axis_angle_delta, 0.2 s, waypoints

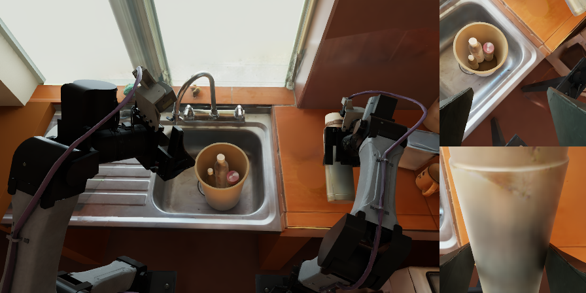R 319 -343 206, 45 0 -89, -4 -100 -2, 72. L 214 77 414, 53 -67 -52, -69 -70 18, 84. Camera -81 -29 872, 55 4 -83, 4 -100 -2

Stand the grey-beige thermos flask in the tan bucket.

right position: -1.5 4.1 -0.3; rotation: 0.62 -0.62 0.48 7.4; gripper: 3.1
left position: 0.5 0.2 -0.1; rotation: 0.27 -0.46 -0.85 8.7; gripper: 8.4
